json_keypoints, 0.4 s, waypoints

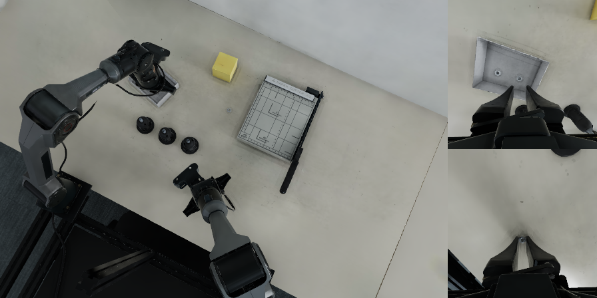R 174 -81 13, 2 3 -100, 92 -40 1, 12. L 393 209 54, 0 0 -100, 0 -100 0, 22. Camera 130 -156 1101, 17 8 -98, 43 -90 0
{"right": {"points": [171.1, -84.4, 132.9, 158.9, -74.8, 12.8, 188.3, -87.5, 13.1]}, "left": {"points": [393.4, 208.8, 174.0, 393.4, 187.8, 54.0, 393.4, 229.6, 54.0]}}

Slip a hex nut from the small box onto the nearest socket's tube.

{"right": {"points": [183.7, -69.2, 167.6, 185.1, -53.2, 48.3, 202.8, -62.5, 48.9]}, "left": {"points": [401.0, 209.8, 146.0, 399.4, 189.3, 26.0, 404.9, 229.7, 26.0]}}
